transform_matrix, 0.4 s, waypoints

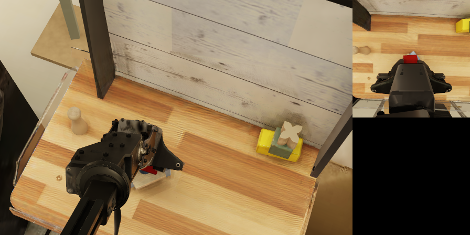R 283 46 83, 33 0 -94, 4 -100 2, 29. Camera 61 -79 771, 38 15 -91, 37 -93 0
matrix: 0.943 0.037 0.332 0.283 0.040 -0.999 -0.003 0.046 0.331 0.017 -0.943 0.083; gripper: 0.029

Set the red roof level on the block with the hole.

matrix: 0.942 0.046 0.334 0.280 0.046 -0.999 0.009 0.053 0.334 0.006 -0.943 0.077; gripper: 0.018
